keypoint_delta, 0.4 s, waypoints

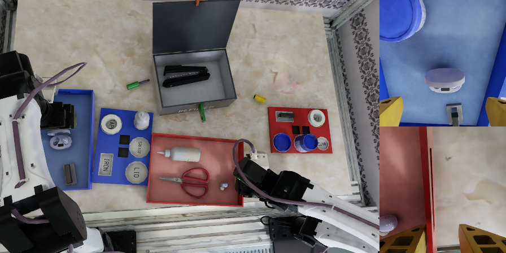R 332 818 10, 1 100 8, 100 -1 -5, 27. L -223 749 164, -1 100 0, 100 1 9, 72. Camera 860, 18 96 22, 98 -19 0

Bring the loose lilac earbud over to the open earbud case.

R499503502501500502492501502 L499500498503498502503501502
